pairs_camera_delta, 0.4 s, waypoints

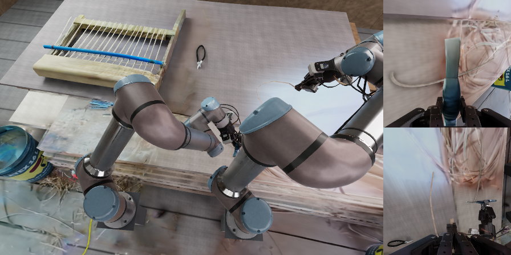R 462 -173 880, -41 27 87, -38 82 -44, 2. L 246 91 1094, 54 66 53, 68 3 -74, 31. Camera 1107, 1 -47 -88

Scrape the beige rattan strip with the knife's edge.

R: position x=-1 y=-2 z=+1 rotation rx=+0.1 ry=-0.2 rz=+0.0 grip=-2 | L: position x=+0 y=+0 z=-1 rotation rx=+0.0 ry=+0.1 rz=+0.0 grip=-31
